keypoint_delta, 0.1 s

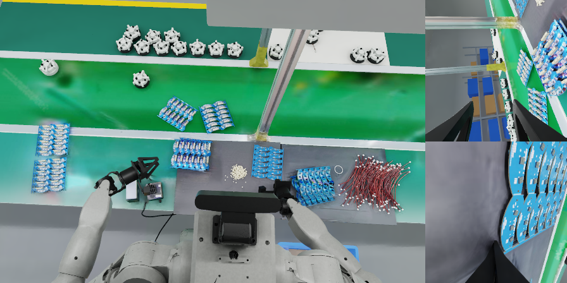R 301 1406 318, 0 77 64, 2 -64 77, 0. L -234 1200 357, 83 18 53, -16 98 -9, 45. Camera 1424, 0 94 35, 100 0 0

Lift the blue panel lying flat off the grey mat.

R503500518499499503499499503 L500500500499504500501495500
